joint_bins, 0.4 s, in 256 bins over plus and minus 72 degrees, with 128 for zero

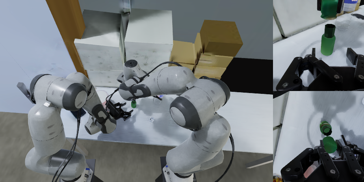R joints 8 8 24 -132 -5 140 -68, 443 -29 137, 0 0 -100, -97 -26 0, 31. L joints -11 24 -14 -153 -156 115 5, 415 -10 46, 61 -72 -33, -77 -64 0, 74. Camera -160 -24 1126, 55 -4 -83, -3 -100 2

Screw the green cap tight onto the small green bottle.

128 128 128 128 128 128 128 0 126 133 127 136 126 131 129 216
